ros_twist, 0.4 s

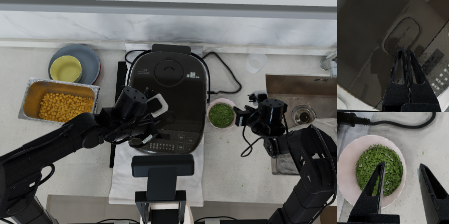R 385 -275 89, 65 24 -72, 12 -97 -21, 39. L 315 19 253, 31 -52 -80, -86 -51 0, 0. Camera 136 -10 993, 26 -1 -97, -2 -100 0

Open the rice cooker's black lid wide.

right_twist: {linear: {x: 0.009, y: 0.007, z: -0.072}, angular: {x: 0.00, y: 0.01, z: 0.00}}
right_gripper: {position: 0.022}
left_twist: {linear: {x: 0.016, y: -0.023, z: -0.080}, angular: {x: 0.05, y: 0.02, z: 0.00}}
left_gripper: {position: 0.000}
